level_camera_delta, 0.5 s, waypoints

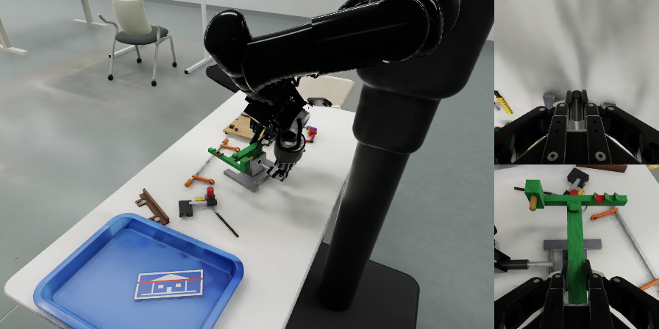R 33 570 864, -46 80 -38, -70 -6 72, 23. L 107 612 765, -2 94 34, -68 24 -69, 16. Camera 677, 0 60 80, 100 -1 0

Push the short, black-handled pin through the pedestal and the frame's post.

R500500500500500500477 L503505516501498499484
